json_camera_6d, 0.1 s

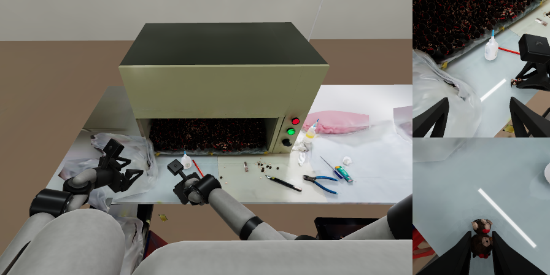R -95 196 780, -44 25 86, 69 -52 50, 21. L -236 98 663, 54 -11 84, 77 47 -43, 63. Base. Camera 717, -1 -69 -72
{"right": {"position": [-0.095, 0.196, 0.780], "rotation": [-0.575, -0.817, -0.054, 0.690, -0.519, 0.505], "gripper": 0.021}, "left": {"position": [-0.236, 0.098, 0.663], "rotation": [0.345, -0.878, -0.331, 0.771, 0.466, -0.434], "gripper": 0.063}, "base": [0.000, 0.000, 0.000]}

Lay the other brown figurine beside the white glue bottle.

{"right": {"position": [-0.095, 0.196, 0.781], "rotation": [-0.574, -0.817, -0.056, 0.690, -0.520, 0.504], "gripper": 0.015}, "left": {"position": [-0.236, 0.097, 0.663], "rotation": [0.345, -0.878, -0.332, 0.771, 0.467, -0.433], "gripper": 0.064}, "base": [0.000, 0.000, 0.000]}
